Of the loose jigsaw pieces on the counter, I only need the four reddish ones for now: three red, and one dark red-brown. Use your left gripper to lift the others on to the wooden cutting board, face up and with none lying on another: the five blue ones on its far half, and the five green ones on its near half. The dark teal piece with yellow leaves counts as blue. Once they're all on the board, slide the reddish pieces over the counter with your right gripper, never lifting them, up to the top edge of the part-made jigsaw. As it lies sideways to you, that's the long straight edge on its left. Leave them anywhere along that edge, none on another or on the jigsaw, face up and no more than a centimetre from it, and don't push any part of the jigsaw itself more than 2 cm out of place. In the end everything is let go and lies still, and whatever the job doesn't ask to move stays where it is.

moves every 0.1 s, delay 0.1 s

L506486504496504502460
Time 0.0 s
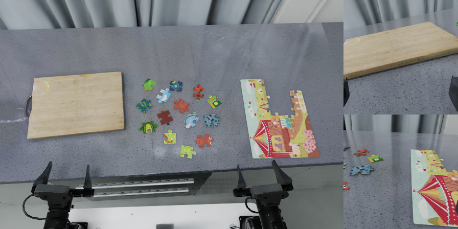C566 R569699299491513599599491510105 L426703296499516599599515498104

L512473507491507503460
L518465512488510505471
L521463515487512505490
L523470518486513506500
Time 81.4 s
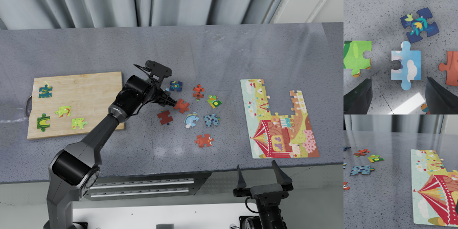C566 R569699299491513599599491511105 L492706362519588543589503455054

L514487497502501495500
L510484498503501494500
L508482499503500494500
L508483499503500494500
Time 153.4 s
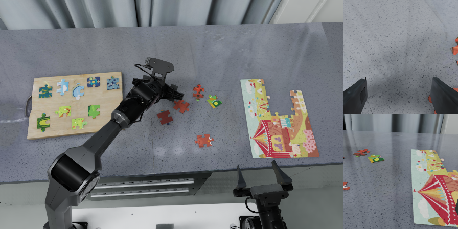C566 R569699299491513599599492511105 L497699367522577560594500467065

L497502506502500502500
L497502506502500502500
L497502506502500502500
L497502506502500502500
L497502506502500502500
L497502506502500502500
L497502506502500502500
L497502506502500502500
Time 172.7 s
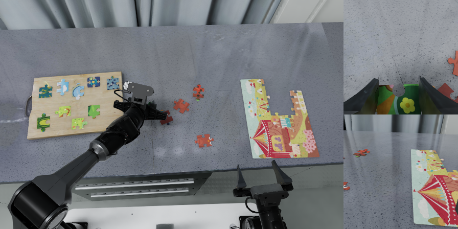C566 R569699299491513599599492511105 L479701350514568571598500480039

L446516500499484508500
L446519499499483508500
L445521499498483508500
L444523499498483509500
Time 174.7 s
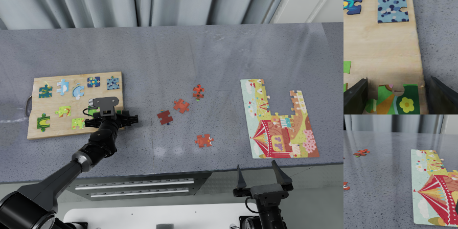C566 R569699299491513599599492511105 L454712347494568573599498510063

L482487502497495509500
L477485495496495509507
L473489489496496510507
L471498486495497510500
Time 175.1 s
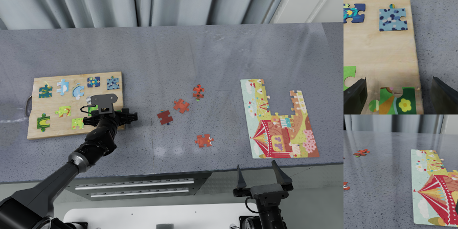C566 R569699299491513599599492511105 L453705345494568573599496512069

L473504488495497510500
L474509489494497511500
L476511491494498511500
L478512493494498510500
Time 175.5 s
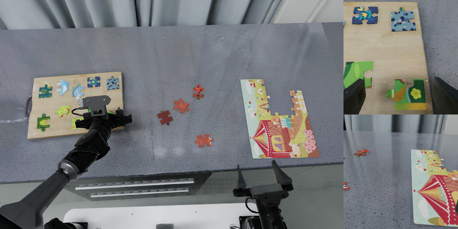C566 R569699299491513599599492511105 L450701341494568573599497511069

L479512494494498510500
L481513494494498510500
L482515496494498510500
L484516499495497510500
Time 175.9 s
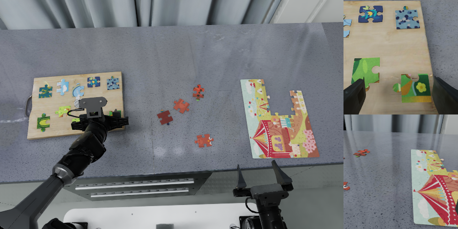C566 R569699299491513599599492511105 L448700339494569572599497511069

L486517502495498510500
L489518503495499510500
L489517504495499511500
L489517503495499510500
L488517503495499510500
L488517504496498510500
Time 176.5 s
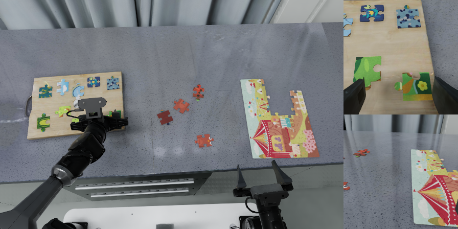C566 R569699299491513599599492511105 L448700339494569572599497511069

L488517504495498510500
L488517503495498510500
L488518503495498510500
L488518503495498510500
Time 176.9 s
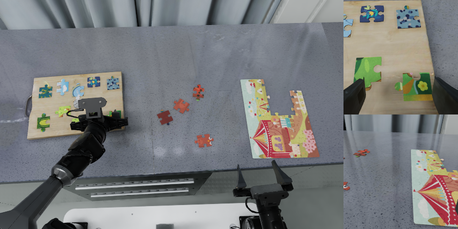C566 R569699299491513599599492511105 L448700339494569572599498511069

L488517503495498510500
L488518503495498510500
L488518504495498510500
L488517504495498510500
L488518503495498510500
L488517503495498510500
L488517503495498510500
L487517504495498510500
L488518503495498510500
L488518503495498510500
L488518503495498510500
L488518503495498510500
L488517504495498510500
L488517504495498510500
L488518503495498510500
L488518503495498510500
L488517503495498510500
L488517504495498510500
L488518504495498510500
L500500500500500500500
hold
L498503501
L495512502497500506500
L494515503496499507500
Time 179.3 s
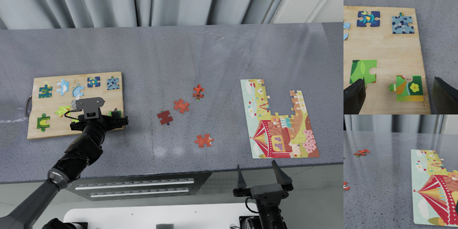C566 R569699299491513599599492511105 L450696338498567574599491510069

L493515503496499508500
L493515503496499508500
L491515503496499508500
L486515501495499508500
L478514498494498509500
L469514494493497510500
L460515489492496511500
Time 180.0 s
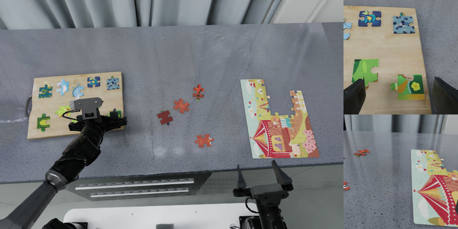C566 R569699299491513599599492511105 L447695337498567574599491510069

L454517484490495511500
L452518479489495511500
L452518475488496511500
L455519472487498510500
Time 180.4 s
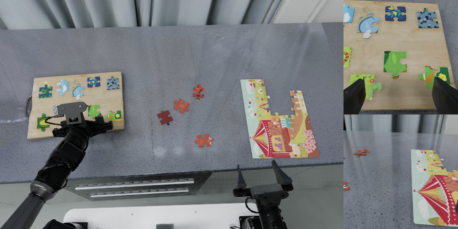C566 R569699299491513599599492511105 L435694330493570571599495515069

L458520469487499509500
L464520467487501507500
L469521466488502506500
L475520467489503505500
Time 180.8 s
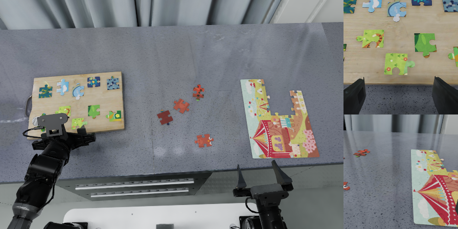C566 R569699299491513599599492511105 L424694318491573568599498516069

L481520469490504504500
L486520472490505503500
L491519476491506502500
L496518479493506502500
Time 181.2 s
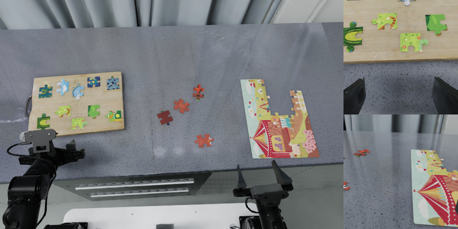C566 R569699299491513599599492511105 L420694308492573568599500511069

L498518483494506501500
L500517487494505501500
L500517491494505501500
L501517495493504500500
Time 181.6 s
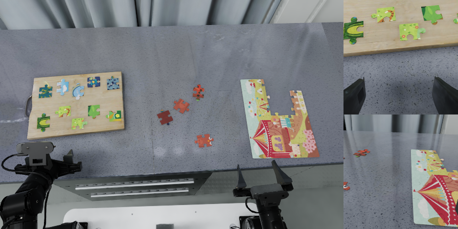C566 R569699299491513599599492511105 L421693302495570571600502505069

L500517498492502499500
L499517501492501498500
L498518502491500498500
L498518503491500498500
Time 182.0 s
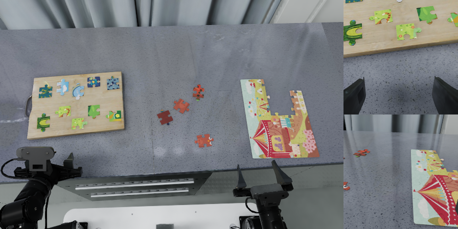C566 R569699299491513599599492511105 L421692300495568573600503503069

L498518503491500498500
L498518504491500498500
L498518504490500498500
L499518504490500497500
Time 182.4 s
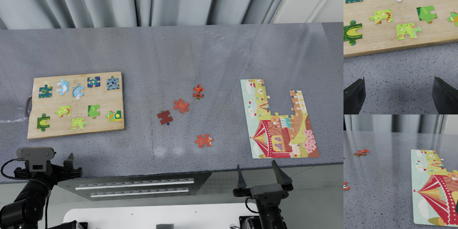C566 R569699299491513599599492511105 L421693300495568573600504503069

L499518504491500497500
L498518504491500497500
L498518504491500498500
L498518504490500498500
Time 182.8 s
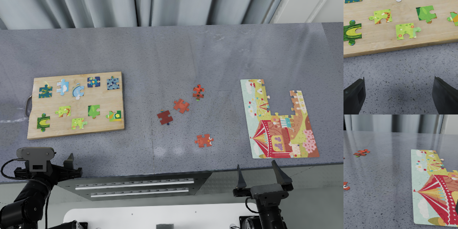C566 R569699299491513599599492511105 L421693300496568573600504502069

L498518504490499497500
L498518504490499498500
L498518504490499498500
L498517504491500498500
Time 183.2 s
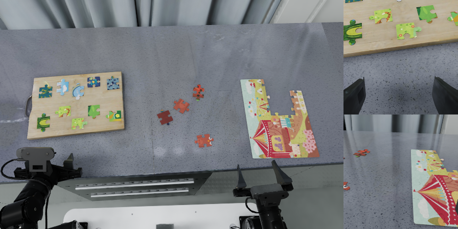C566 R569699299491513599599492511105 L421693300495568573600504503069

L498517505491500498500
L498517505491500498500
L498517504491499497500
L498517504491499497500
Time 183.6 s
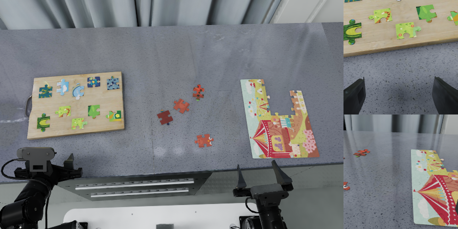C566 R569699299491513599599492511105 L421693300496568573600504503069

R497485507494498502460 L498517505491499498500
R494470514488497504460 L498517505491500498500
R490458526483497506468 L497517505491499498500
R488454534482497506488 L497517505491500498500
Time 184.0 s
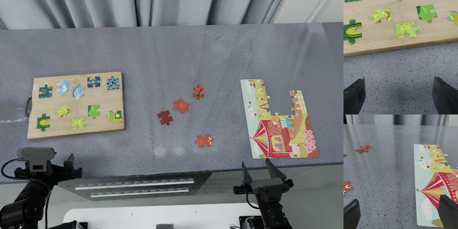C566 R567692304488528595599497514061 L421693300496569573600504503069

R487462538483497504500 L498517505491499497500
R486469538485498503500 L498517505491500498500
R486475534487498502500 L498517504491500498500
R486479534489500502500 L497517504491499498500
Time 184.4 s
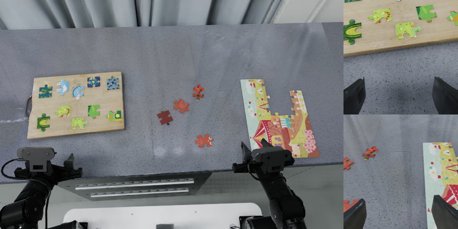C566 R562684314484543589599503516060 L421693300496568573600504502069

R486481536490501501500 L498517504491499498500
R486482537491502501500 L498517505491499497500
R485484537492502500500 L497517505491499498500
R484487537492502500500 L498517505491500498500
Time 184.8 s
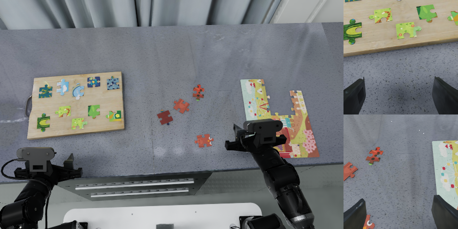C566 R555682329485557581599506514060 L421693300495569573600504503069

R486488532494502500500 L498517505491500498500
R486490532495503499500 L498517505491500498500
R485492532495503499500 L498517505491499498500
R485493532495504499500 L498517505491500498500
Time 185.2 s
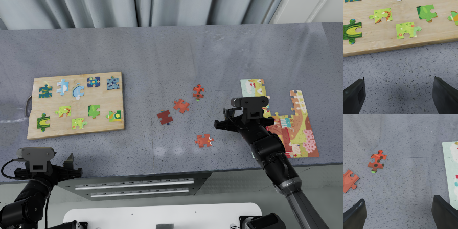C566 R550684339487564576599507511060 L421693300496569573600504503069

R485494531495504498500 L498517505491500498500
R484495530496504498500 L497517505491500498500
R487494526497504498500 L498517505491500497500
R487496525498504498500 L498517505491499497500
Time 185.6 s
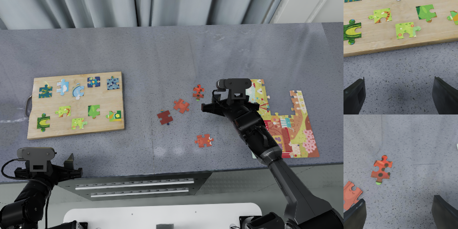C566 R542689351490571570599507507060 L421693300496568573600504502069

R487496524498504497500 L498517504491499497500
R488495523499504497500 L498517504491499498500
R495488513501503497500 L497517504491499498500
R497486509502503498500 L498517504491499498500
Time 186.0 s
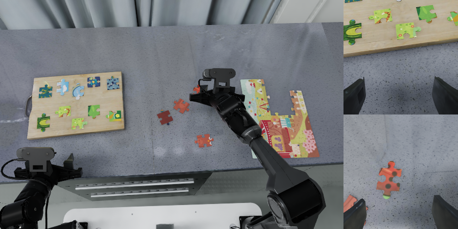C566 R535696359493576565600505504060 L421693300496568573600504503069

R498484507502503498500 L498517505491500498500
R498484507502503498500 L498517505491500498500
R500482505502503497500 L498517505491500498500
R502480503503503497500 L498517505491500498500
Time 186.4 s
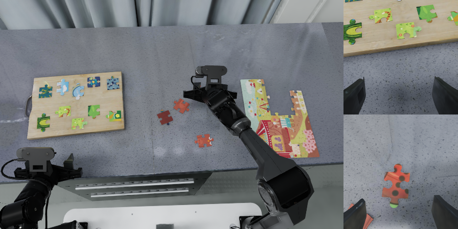C566 R532700363495578563600504502060 L421693300496568573600504503069

R504477502504503498500 L498517505491500498500
R504476501504503498500 L498517505491499498500
R505475501504502498500 L498517505491499497500
R505474501504502498500 L498517505491499497500
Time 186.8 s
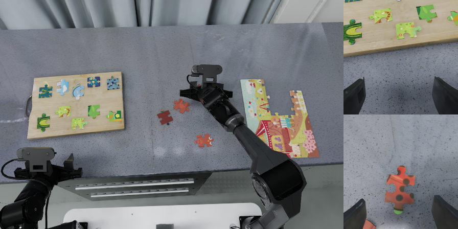C566 R530703365497579562600503501060 L421693300496569573600504503069

R506472499504502498500 L497517505491500498500
R507470497504502498500 L498517505491500498500
R508469496505501498500 L498517505491500498500
R509467495505501499500 L498517505491499497500
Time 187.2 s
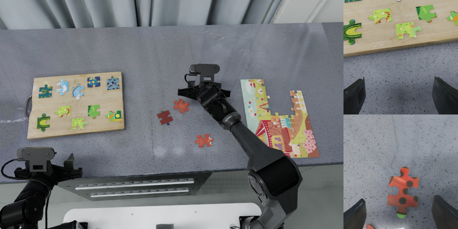C566 R529704366497579561600503501060 L421693300496568573600504502069

R510465495506502500500 L497517504491499497500
R509466495506502500500 L497517504491499498500
R509466495506502500500 L498517505491500498500
R509466495506501500500 L498517505491500498500
R509466495506501500500 L498517504491500498500
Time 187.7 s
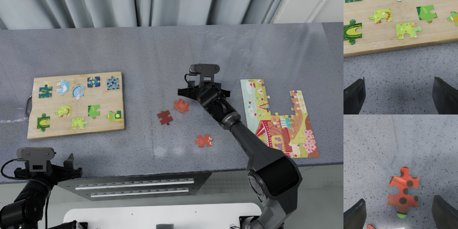C566 R529704366497579561600503500060 L421693300496568573600503503069

R509466495506501499500 L498517504491499498500
R509466495505501499500 L498517504491499498500
R510466495505501499500 L498517505491500498500
R510466495506501499500 L498517505491500498500
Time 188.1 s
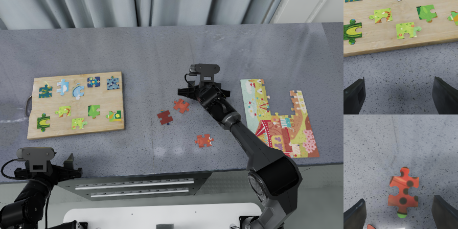C566 R529704366497579561600503500060 L421693300495568573600504503069

R510466495506501499500 L497517505491500498500
R510466495505501500500 L498517505491500497500
R509466495505501500500 L498517505491500497500
R510466495506501499500 L498517504491499497500
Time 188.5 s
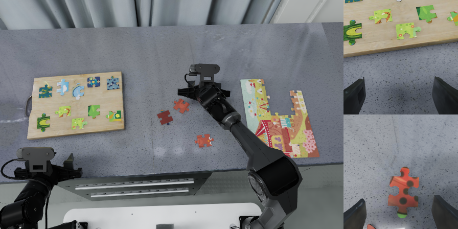C566 R529704366497579561600503500060 L421693300496568573600504502069

R510466495506501499500 L498518504490499498500
R510466495506501499500 L498518504490499497500
R510466496506501499500 L498518504491500498500
R510466495506501499500 L498517505491500498500
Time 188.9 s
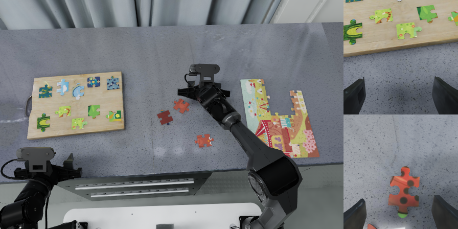C566 R529704366497579561600503500060 L421693300495568573600504503069

R510466495506501499500 L499517505491500498500
R510466495506501499500 L499517504491500497500
R510466496506501499500 L498517505491500497500
R510466496506501499500 L498517505491499498500
R509469496505501499500 L498518504490499498500
